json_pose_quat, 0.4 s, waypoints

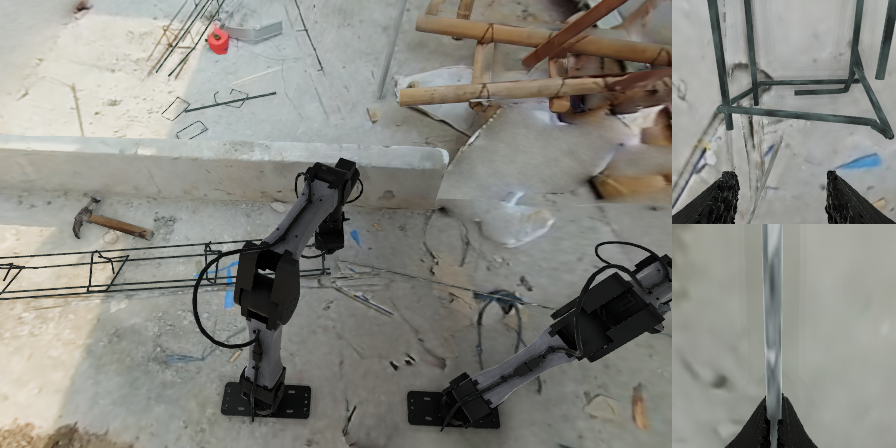R 212 -580 32, -3 -1 -100, -98 20 3, 4. L 345 86 132, 0 4 -100, 99 10 0, 44. Camera -132 36 968, 54 3 -84, 5 -100 -1
{"right": {"position": [0.212, -0.580, 0.032], "rotation": [0.016, 0.631, -0.776, -0.004], "gripper": 0.004}, "left": {"position": [0.345, 0.086, 0.132], "rotation": [0.014, -0.669, -0.743, -0.016], "gripper": 0.044}}

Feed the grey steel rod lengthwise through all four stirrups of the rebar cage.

{"right": {"position": [0.216, -0.545, 0.035], "rotation": [0.005, 0.633, -0.774, 0.016], "gripper": 0.000}, "left": {"rotation": [0.014, -0.670, -0.742, -0.016]}}
